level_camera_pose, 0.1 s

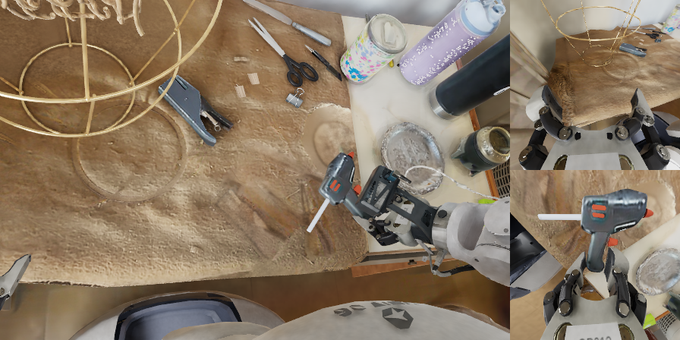R 399 646 178, -37 86 35, 51 -13 85, 33. L -161 565 88, 18 27 95, 98 -1 -19, 126. Camera 719, 28 90 33, 95 -30 0
R600661295463586535551487585033 L460641272518527595598499481126

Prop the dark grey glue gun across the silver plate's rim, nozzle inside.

R608662295462585536551487585000
